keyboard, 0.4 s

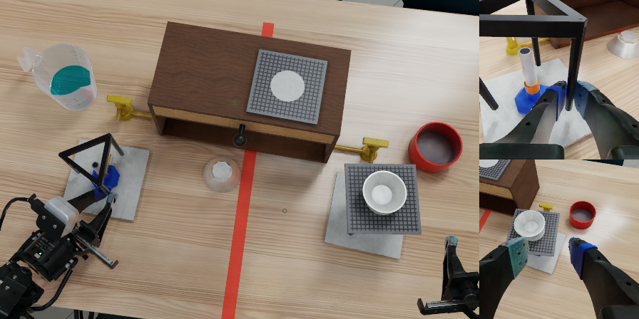R 263 649 118, -9 50 86, 99 0 10, 35. L -199 851 226, 59 22 78, 80 0 -61, 7. Camera 899, 0 95 31, 100 0 0

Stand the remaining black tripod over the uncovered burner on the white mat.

L> f7 z21
